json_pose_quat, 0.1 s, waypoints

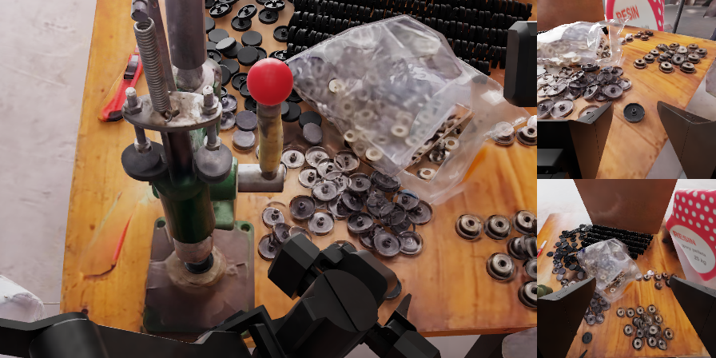R 350 -313 281, 76 -1 -65, -2 -100 -1, 86. L 258 -159 38, 61 -64 -46, -74 -68 -3, 51. Camera -34 -21 686, 56 -3 -83, -6 -100 0
{"right": {"position": [0.350, -0.313, 0.281], "rotation": [0.002, -0.909, 0.012, -0.417], "gripper": 0.086}, "left": {"position": [0.258, -0.159, 0.038], "rotation": [0.197, 0.778, -0.351, 0.482], "gripper": 0.051}}

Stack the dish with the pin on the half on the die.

{"right": {"position": [0.350, -0.313, 0.282], "rotation": [0.002, -0.908, 0.012, -0.418]}, "left": {"position": [0.261, -0.162, 0.032], "rotation": [0.198, 0.777, -0.346, 0.487], "gripper": 0.047}}
